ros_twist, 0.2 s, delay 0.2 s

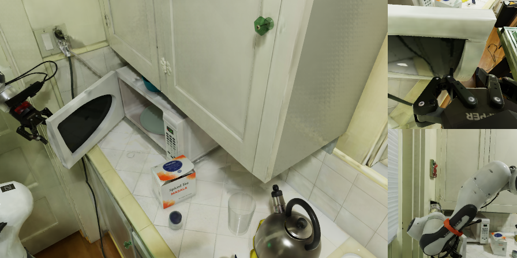R 396 239 161, 6 -77 -64, -100 -9 1, 58. Camera -120 -636 944, 67 36 -65, 47 -88 0

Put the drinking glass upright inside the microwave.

twist: {linear: {x: -0.002, y: 0.002, z: 0.001}, angular: {x: 0.00, y: 0.00, z: 0.00}}
gripper: {position: 0.060}
